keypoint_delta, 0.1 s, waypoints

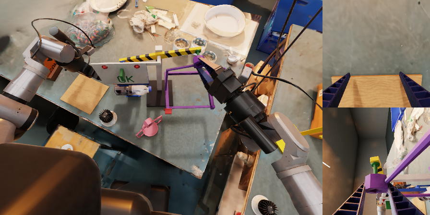R 128 437 318, -52 0 85, -1 100 0, 40. L -363 735 453, 12 97 23, 89 0 -45, 96. Camera 762, 0 94 35, 100 0 0

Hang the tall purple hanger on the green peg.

R500501510502513502502486502 L500501499496499505503499499
